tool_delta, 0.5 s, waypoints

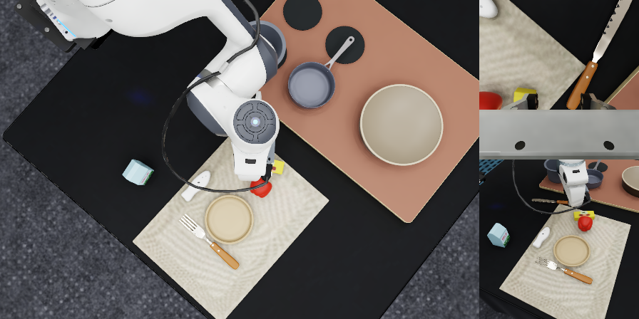R 18 802 119, -1 100 6, 5 -6 100, 51. Camera 880, -1 100 9, 100 1 0

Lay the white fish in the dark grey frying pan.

R593416501505502433502
